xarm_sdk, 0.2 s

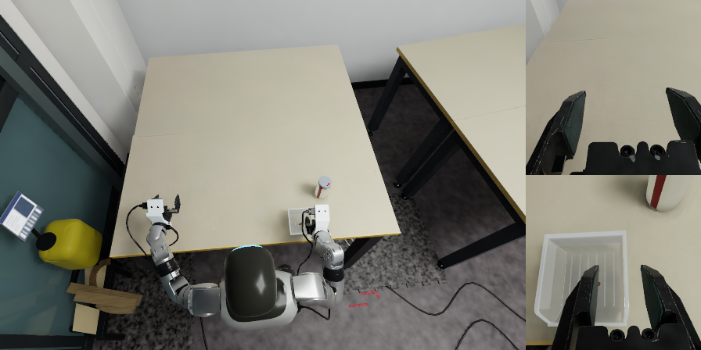R 276 -227 75, 81 1 -59, -5 -99 -9, 36. L 388 307 149, 98 -9 -16, -9 -100 2, 71. Camera -111 -23 1099, 50 -3 -86, -10 -99 -2
right.set_servo_cartesian([275.6, -226.7, 74.9, -171.1, -53.6, -10.0])
right.set_gripper_position(372)
left.set_servo_cartesian([388.0, 307.3, 148.6, 174.4, -80.6, 0.6])
left.set_gripper_position(736)

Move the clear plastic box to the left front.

right.set_servo_cartesian([277.4, -227.3, 70.7, -171.1, -53.6, -10.0])
right.set_gripper_position(366)
left.set_servo_cartesian([388.0, 307.4, 148.7, 174.0, -80.6, 1.0])
left.set_gripper_position(753)
